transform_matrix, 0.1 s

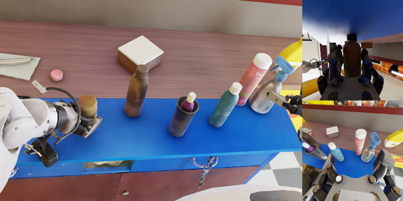R 456 -337 1080, 93 28 -24, 29 -96 1, 120. L 470 164 933, 45 -64 -63, 82 57 1, 53. Camera -1 198 1588, 61 -25 -75, -15 -97 19
right matrix: 0.231 0.288 0.929 0.456 0.080 -0.958 0.276 -0.337 0.970 0.011 -0.244 1.080; gripper: 0.120
left matrix: -0.353 0.822 0.447 0.470 0.521 0.569 -0.636 0.164 -0.777 0.008 -0.629 0.933; gripper: 0.053

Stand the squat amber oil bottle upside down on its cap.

left matrix: -0.356 0.822 0.445 0.470 0.524 0.570 -0.633 0.164 -0.774 0.008 -0.633 0.933; gripper: 0.034
